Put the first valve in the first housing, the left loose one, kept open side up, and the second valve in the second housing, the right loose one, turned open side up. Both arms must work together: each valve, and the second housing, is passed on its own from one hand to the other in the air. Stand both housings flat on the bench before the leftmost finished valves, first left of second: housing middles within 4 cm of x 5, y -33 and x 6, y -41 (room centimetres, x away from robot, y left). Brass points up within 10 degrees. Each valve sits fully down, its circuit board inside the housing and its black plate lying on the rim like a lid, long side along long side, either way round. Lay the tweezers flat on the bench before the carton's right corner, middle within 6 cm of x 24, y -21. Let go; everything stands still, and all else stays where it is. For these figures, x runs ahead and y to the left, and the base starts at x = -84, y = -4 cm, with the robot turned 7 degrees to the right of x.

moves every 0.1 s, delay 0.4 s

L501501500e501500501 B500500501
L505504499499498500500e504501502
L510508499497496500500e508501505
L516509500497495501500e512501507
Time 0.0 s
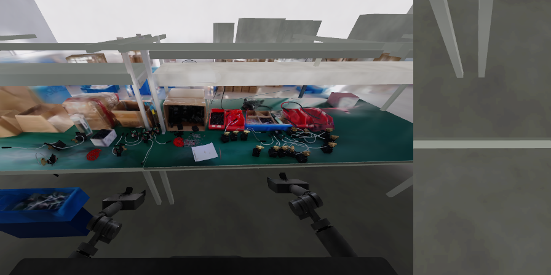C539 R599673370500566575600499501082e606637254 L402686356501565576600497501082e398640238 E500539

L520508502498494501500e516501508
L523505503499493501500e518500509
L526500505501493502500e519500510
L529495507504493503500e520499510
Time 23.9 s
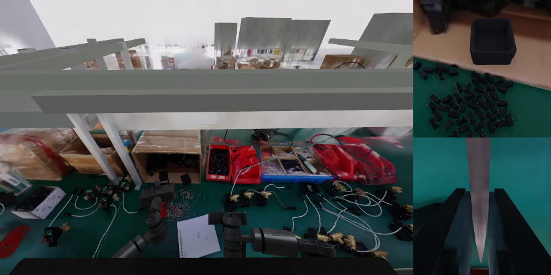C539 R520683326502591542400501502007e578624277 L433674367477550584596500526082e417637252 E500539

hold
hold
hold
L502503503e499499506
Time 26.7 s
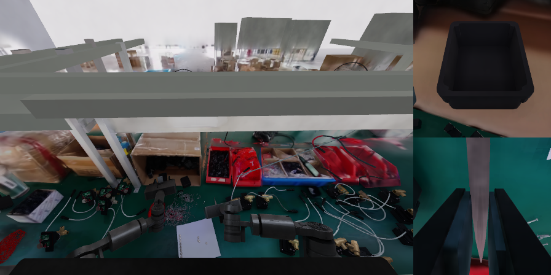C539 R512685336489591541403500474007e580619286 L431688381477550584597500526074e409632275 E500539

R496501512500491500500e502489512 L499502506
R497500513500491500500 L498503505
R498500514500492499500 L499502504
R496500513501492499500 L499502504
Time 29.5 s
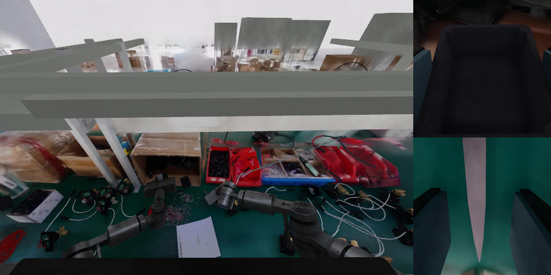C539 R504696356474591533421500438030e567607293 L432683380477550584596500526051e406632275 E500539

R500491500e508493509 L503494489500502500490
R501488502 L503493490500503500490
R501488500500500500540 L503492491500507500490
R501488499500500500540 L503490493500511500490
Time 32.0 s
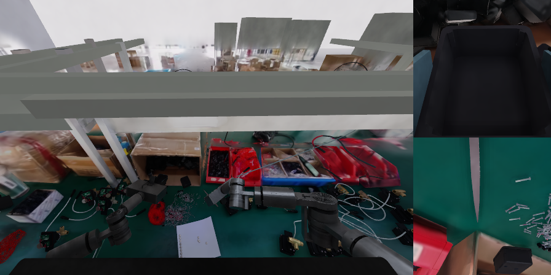C539 R507680347471591529420494441074e585607298 L437665364522550584597501474051e374633261 E500539

R479485448465521524500e516528473
R481475452463522525500e517529469
R487464461462524525500e518528464
R494456472461523526500e518527461
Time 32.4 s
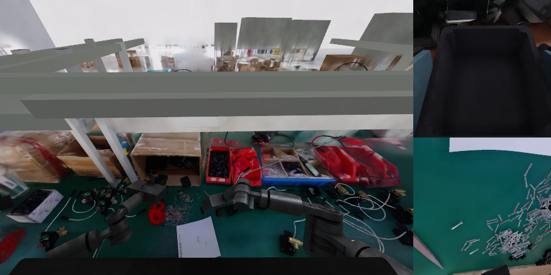C539 R498679323446584500418447480074e591617289 L437665364522550584597501474051e374633261 E500539

R503452483462522526500e517524458
R513450494465522525500e517522456
R524452502468520524500e517518456
R532457508471518522500e515514458
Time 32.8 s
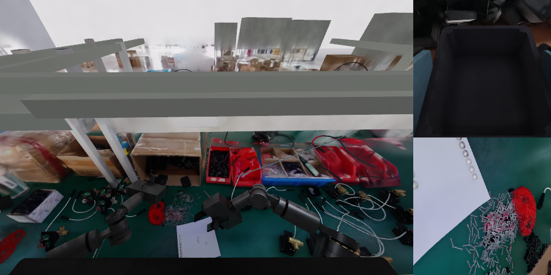C539 R493661308414549484449427545074e598628274 L437665364522550584597501474051e374633261 E500539

R536463511476516520500e512511461
R536469511481514517500e510508465
R533477509485511514500e508505472
R527484507489508510500e506503480
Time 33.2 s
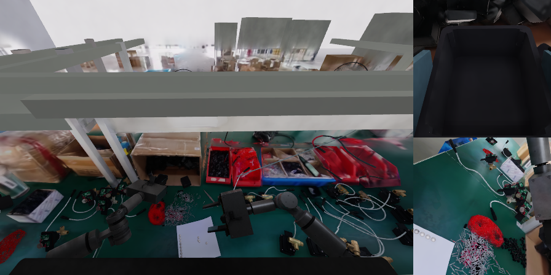C539 R501642309401514495488445583074e604635258 L437665364522550584597501474051e374633261 E500539

R516492504494504505500e503501488
R505497501e501501497
hold
hold
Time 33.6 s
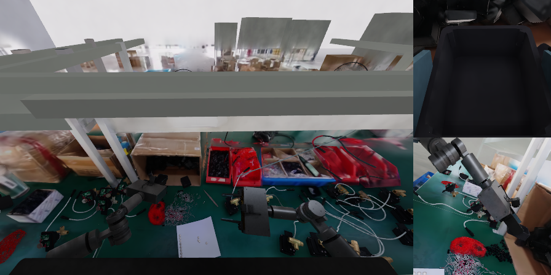C539 R515631313401492512514466593074e607637246 L437665364522550584597501474051e374633261 E500539

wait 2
L502501499e502501500
L507505497498502501490e503501500
L513510494497505502490e505502501
L519514492496507502490e506502502
L525518489495509502490e509502503
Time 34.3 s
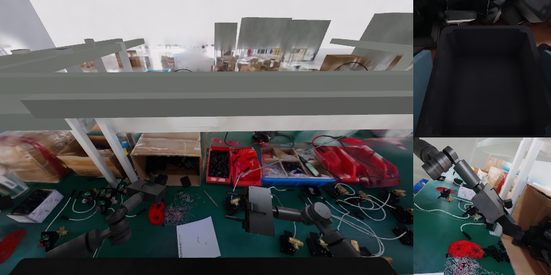C539 R517630313401491512515468594074e608638244 L437665364522550584597501474051e374633261 E500539

L531518486494512502490e511503503
L536520482494514503490e512503504
L540519479495515503490e514503505
L544518476495517502490e515503505
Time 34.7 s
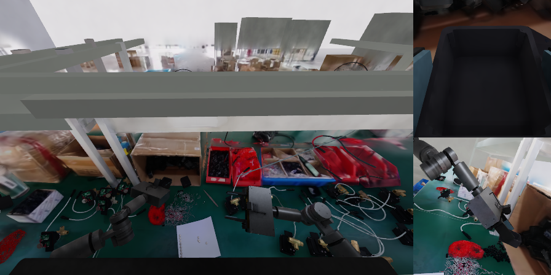C539 R517630313401491512515468594074e608638244 L445671360529556578593502463051e377634262 E500539

L547516474495519501490e516502505
L548513472496519500490e517502506
L549510470497519499490e517502506
L549507468498520498490e518501506
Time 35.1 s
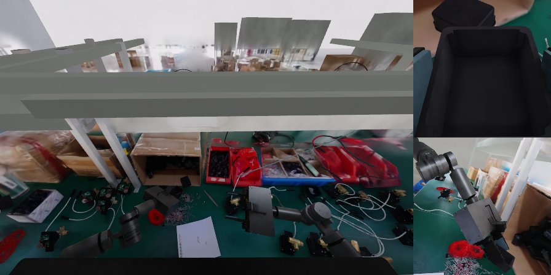C539 R517630313401491512515468594074e608638244 L466681349546565561579502438051e384635264 E500539

L549503467499520497490e518501505
L547499467500519496490e518500506
L545496469501518496490e518500506
L542494470501517495490e518499505
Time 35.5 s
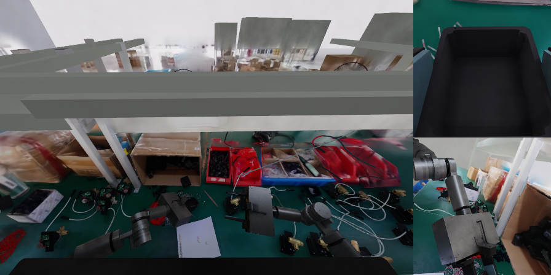C539 R517630313401491512515468594074e608638244 L487685335563566541556498417051e391636266 E500539

L539491471502515494490e516499505
L535490474503513495490e514499504
L531490476503512495490e514499504
L527490479502510495490e512499504
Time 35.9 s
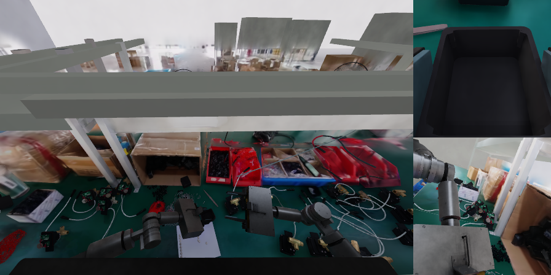C539 R517630313401491512515468594074e608638244 L507683321577560522531496405051e399636268 E500539

L522491483502509496490e510499503
L517492487502507496490e508499502
L512494491501504497490e505499501
L506497495e503500501
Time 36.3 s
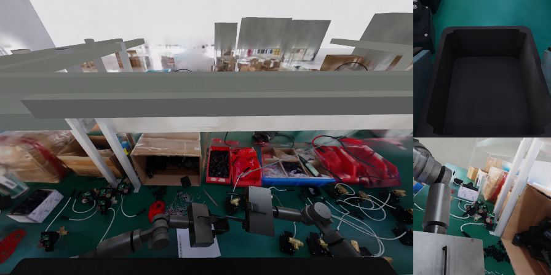C539 R517630313401491512515468594074e608638244 L518679311583554512515498401051e404635269 E500539

L502499499e500500500
hold
hold
hold
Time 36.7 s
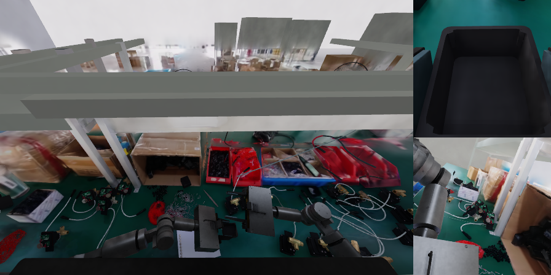C539 R517630313401491512515468594074e608638244 L524677307586551506508500400051e406635270 E500539

hold
L501502501
L503504502
L505507504501501500490
L506509506e516502492
L506510506e519504487
L508508505
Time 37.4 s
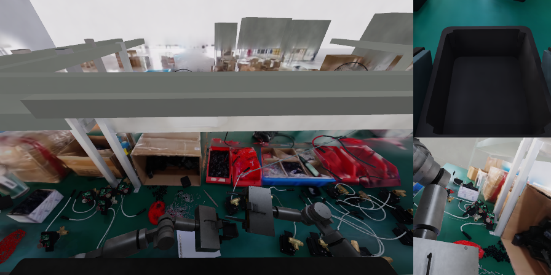C539 R517630313401491512515468594074e608638244 L524678308586551507508500400051e408635270 E500539

L507509506501499500490
L507509506e514498498
L507509506
L507509506
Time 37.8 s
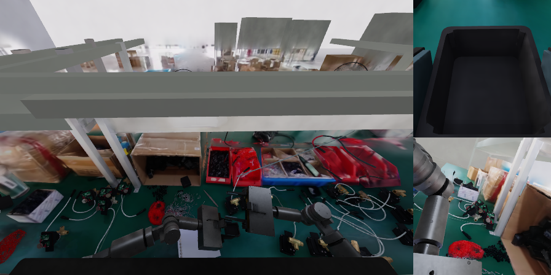C539 R517630313401491512515468594074e608638244 L527682310586551506507501400051e414634269 E500539

L506509506
L506509506
L504507505e512496501
L503506503e509498498
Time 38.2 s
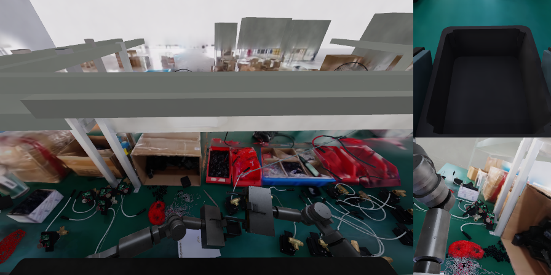C539 R517630313401491512515468594074e608638244 L531687313586550507507502400051e419633270 E500539

L502506501
L500506500
L500505500
L500503500
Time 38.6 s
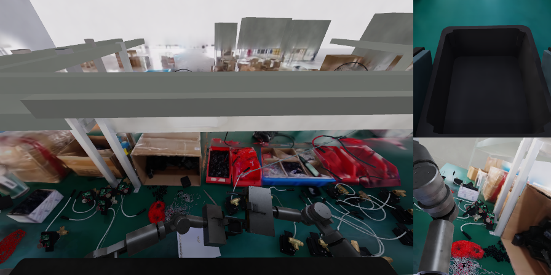C539 R517630313401491512515468594074e608638244 L532690314586551507507502400051e423631272 E500539

L500501500501500500518
L500501500501500500518
L500501500500500500508
hold
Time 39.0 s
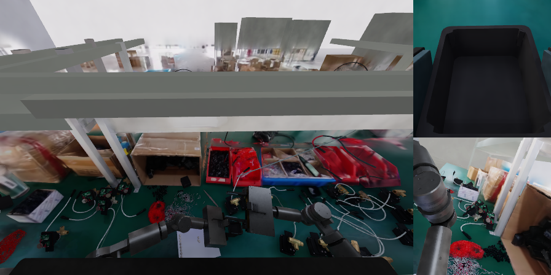C539 R517630313401491512515468594074e608638244 L532692314586551507507502400055e424630272 E500539

hold
hold
L498498500
L496496500
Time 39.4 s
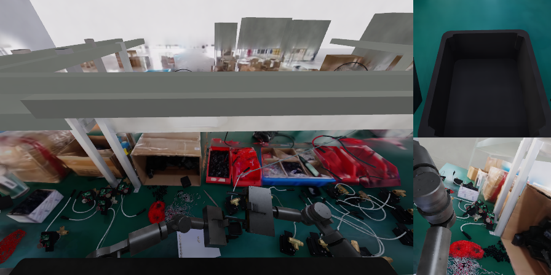C539 R517630313401491512515468594074e608638244 L532692314586550508507502400068e423631272 E500539

L494493499
L493491499
L492492499
L492492499
L493491499
L493491499
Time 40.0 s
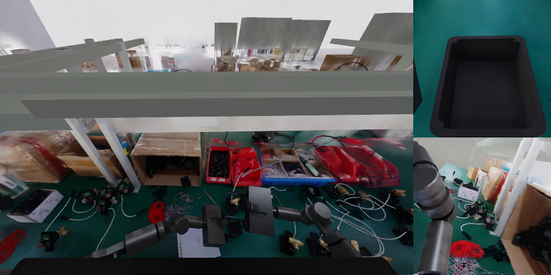C539 R517630313401491512515468594074e608638244 L530689314586550508508502400068e421632271 E500539

L493491499500500500514
L494490500500500500514
L495489500
L495489499
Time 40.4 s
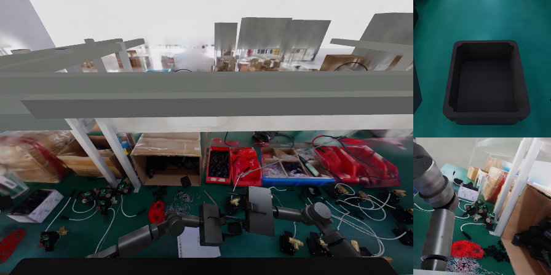C539 R517630313401491512515468594074e608638244 L527684314586550508508502400068e417634269 E500539

L495490499
L495490500
L495489500
L495489499e499502494
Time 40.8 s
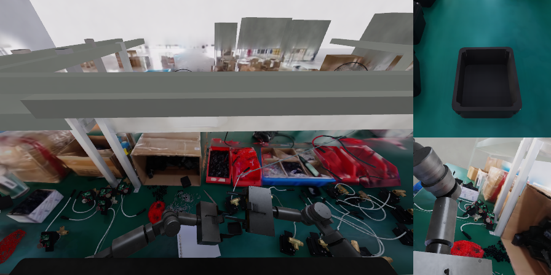C539 R517630313401491512515468594074e608638244 L525680314586550508508502400081e414635268 E500539

L495490499e500502494
L495490500
L496491500
L497494500
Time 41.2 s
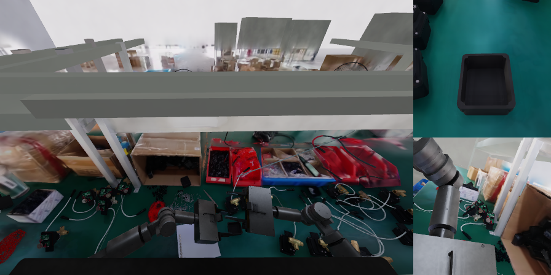C539 R517630313401491512515468594074e608638244 L522675313586551507507502400081e412636267 E500539

L499498500
hold
hold
hold
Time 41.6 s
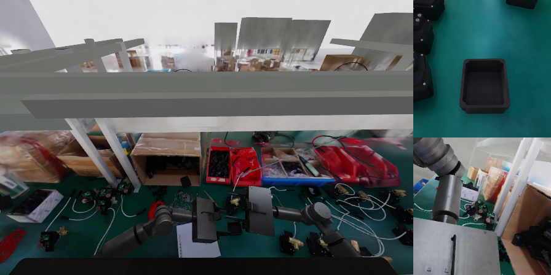C539 R517630313401491512515468594074e608638244 L521671313586550508507502400081e411636266 E500539

L494505507500500502500e498498505
L479518526499498506500e493494516
L458531551499494510500e487488528
L439534573499491512500e482482538
L424527586498488512500e479475544
L416514590497485510500e478470544
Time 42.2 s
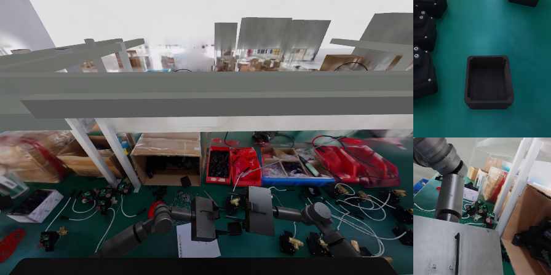C539 R517630313401491512515468594074e608638244 L517674318584554508509502400081e409634270 E500539

L416500586498484507500e479467540
L424489575499485504500e482468534
L441485556499488502500e486473525
L466487533500492500500e492483514
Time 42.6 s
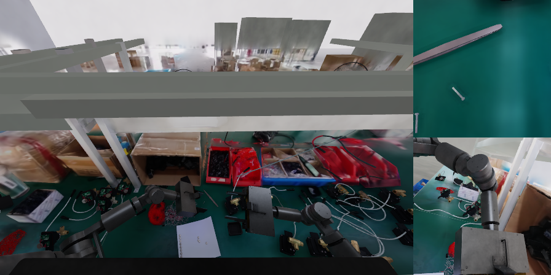C539 R517630313401491512515468594074e608638244 L486686353571568519526501403081e401625285 E500539

L487494512e496494505
L498500501
hold
hold
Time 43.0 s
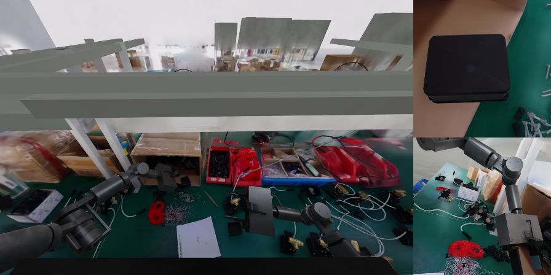C539 R517630313401491512515468594074e608638244 L460682378564571531543501410081e395615296 E500539

hold
L500502500
L501505500
L502508500
L503510500
L504510501499499500500
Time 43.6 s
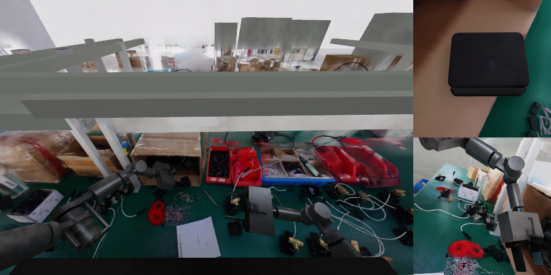C539 R517630313401491512515468594074e608638244 L460682378564571531543501410081e395614297 E500539

L505509501
L507508503
L508508504
L508506504
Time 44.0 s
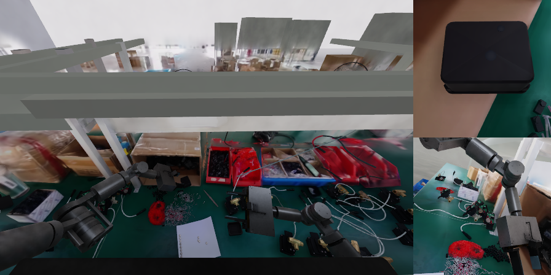C539 R517630313401491512515468594074e608638244 L461686378563571531544500410081e398612298 E500539

L508505503
L507504503
L505506503
L503505501e507496505
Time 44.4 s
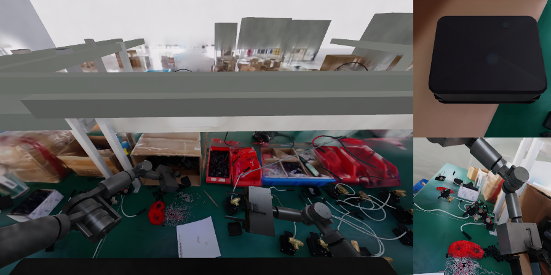C539 R517630313401491512515468594074e608638244 L463690379563571531544500410081e404609302 E500539

L502503501e506495506
R500497500 L502500502500500500468
R500497500 L501501500500501500468
L500501500500500500484
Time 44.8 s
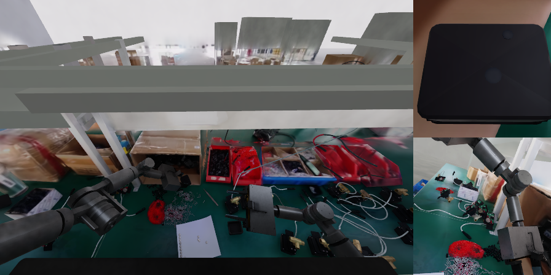C538 R515627319401491511514468594074e607637252 L462689385563571532545500411081e406604309 E500539

L500501500500500500486
L500500500500500500486
L500500500500500500486
L500499500
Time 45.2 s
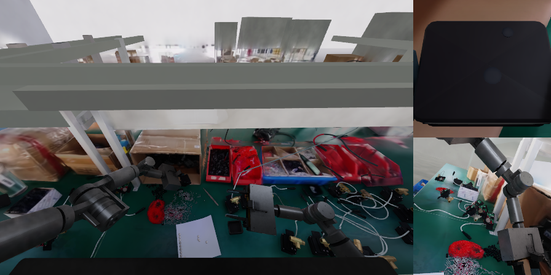C539 R521625312401491512514468594074e613636244 L469687379563571531544500410064e413601304 E500539

L500496500
L501493500
L500489499
L500489497
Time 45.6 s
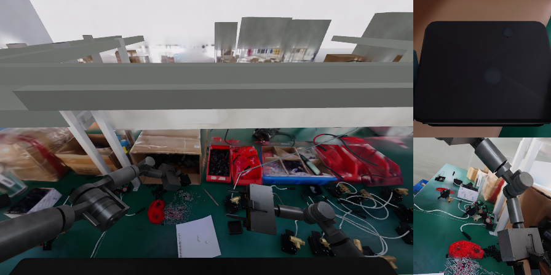C539 R521624312401491512514468594074e613635244 L470686379563571531544500410064e413600304 E500539

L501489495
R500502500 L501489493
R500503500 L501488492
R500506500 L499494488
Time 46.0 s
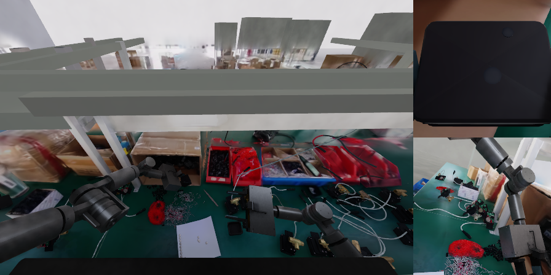C538 R515628319401491511513468594074e607636252 L463687384563571532545500411064e405603308 E500539

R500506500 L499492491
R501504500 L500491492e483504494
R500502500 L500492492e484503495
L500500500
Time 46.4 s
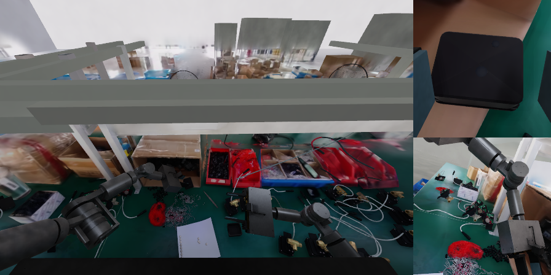C538 R516635316401491512514468594074e607640248 L466689379563571531544500410052e399615301 E500539

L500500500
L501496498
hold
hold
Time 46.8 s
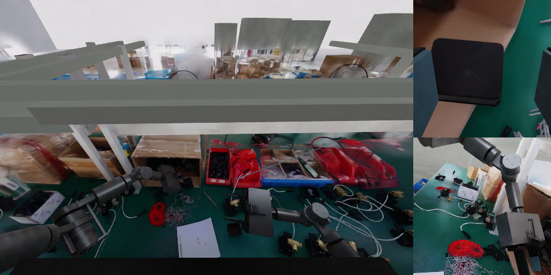C538 R516636316401491512514468594074e607640248 L465688377563571531544500410050e394617299 E500539

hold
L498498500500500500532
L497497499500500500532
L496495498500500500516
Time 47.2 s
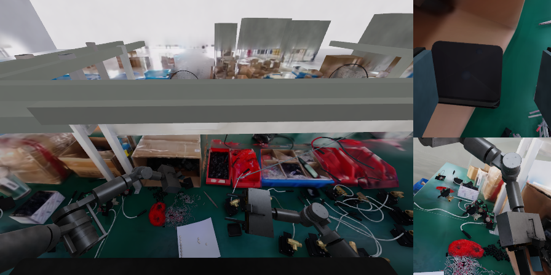C538 R516636316401491512514468594074e607640248 L466686377564570531544500410050e394617299 E500539

L495493497
L494496498
L494499499
L495500500
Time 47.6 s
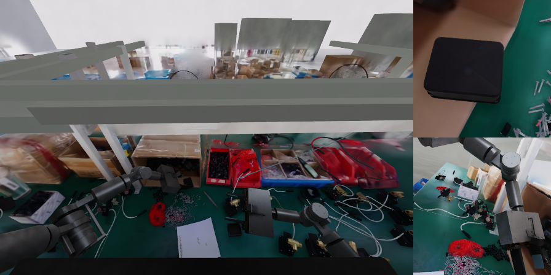C538 R516636316401491512514468594074e607640248 L465686377563571531544500410081e392617299 E500539

L496500500
L496500500
L496500500
L497500500
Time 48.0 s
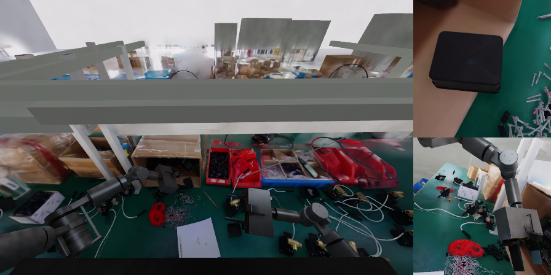C538 R516636316401491512514468594074e607640248 L463685376563571531544500410081e390618298 E500539

L498501500
L498501500
L497500500
L497500500
